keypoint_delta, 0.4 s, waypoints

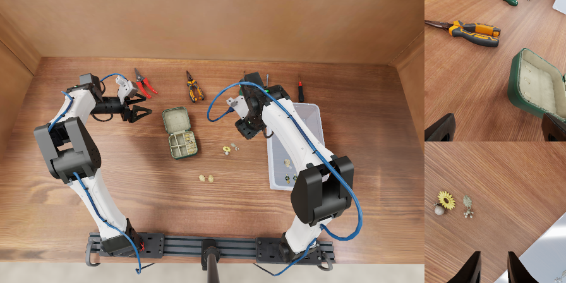R 123 734 333, -4 99 12, 79 -4 62, 21. L -244 762 448, 82 48 30, 44 -20 -88, 68. Camera 857, 0 93 37, 100 0 0

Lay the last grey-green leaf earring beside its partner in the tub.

R453579502517501478497503485 L500500500502499497498500505
